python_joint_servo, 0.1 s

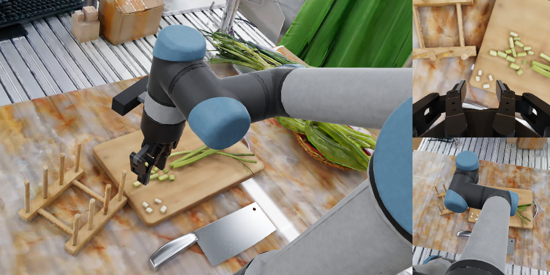R joints -184 -100 138 -127 -90 -26, 341 113 130, 0 0 -100, 38 -93 0, 44. Camera -112 492 803, 49 -54 -69, -56 -80 23
arm.servo_j([-3.204, -1.752, 2.405, -2.219, -1.570, -0.449])
arm.gripper.move(0.044)

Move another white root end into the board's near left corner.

arm.servo_j([-3.234, -1.879, 2.291, -1.978, -1.570, -0.479])
arm.gripper.move(0.084)
